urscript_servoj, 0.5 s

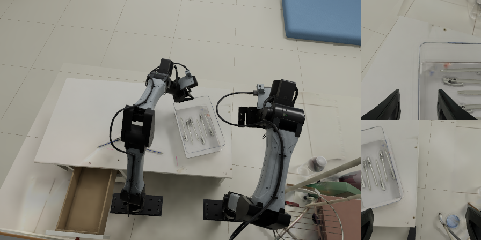R joints -12 77 98 -83 -6 -12, 278 -229 577, 48 1 -88, 4 -100 1, 98. L joints -10 126 105 -43 42 52, 488 -3 389, 21 -71 -67, -95 -31 3, 41. Camera -104 16 1258, 46 2 -89, 6 -100 1
servoj([-0.2050, 1.3412, 1.7157, -1.4560, -0.1067, -0.2129]) # right
rq_move(0) # right
servoj([-0.1675, 2.2052, 1.8347, -0.7540, 0.7314, 0.9074]) # left
rq_move(149) # left

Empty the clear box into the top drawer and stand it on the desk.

servoj([-0.1707, 2.2218, 1.7896, -0.6959, 0.7285, 0.9025]) # left
